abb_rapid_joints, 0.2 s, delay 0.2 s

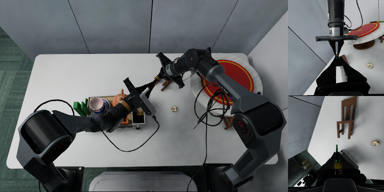R joints 23 111 -85 21 49 57, 403 -75 168, 23 43 -87, -65 -59 -47, 5. L joints -43 107 -39 -1 -58 31, 337 -26 196, 71 -69 -12, -65 -58 -49, 10. Camera 2 12 837, 41 -2 -91, -1 -100 1
T_ROB_R: MoveAbsJ [22.8,110.9,-85.5,21.0,49.0,57.0], vmax, fine, tool0;
T_ROB_R: g_MoveTo 5.2;
T_ROB_L: MoveAbsJ [-43.2,107.2,-39.2,-0.7,-58.2,30.8], vmax, fine, tool0;
T_ROB_L: g_MoveTo 10.1;

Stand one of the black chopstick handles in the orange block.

T_ROB_R: MoveAbsJ [20.5,111.9,-85.7,19.2,47.2,56.8], vmax, fine, tool0;
T_ROB_R: g_MoveTo 0.0;
T_ROB_L: MoveAbsJ [-43.8,106.2,-38.6,-0.4,-59.6,31.0], vmax, fine, tool0;
T_ROB_L: g_MoveTo 0.0;
